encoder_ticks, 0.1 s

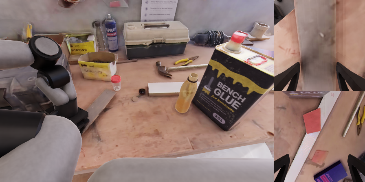R joints 3 155 4 -83 76 -63 -87, 472 -389 321, 9 20 -98, 86 49 18, 89. L joints 11 118 26 -144 -26 -79 -47, 269 269 37, -24 14 -96, 48 88 1, 56. Torso joints 536. Base. Camera 64 59 439, 70 0 -71, 0 -100 0
2087,3810,2094,1100,2918,1335,1053,89,2170,3389,2347,411,1756,1150,1515,56,536,0,0,2048

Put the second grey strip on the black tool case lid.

2087,3810,2094,1100,2918,1335,1053,89,2137,3379,2321,407,1756,1145,1510,16,536,0,0,2048
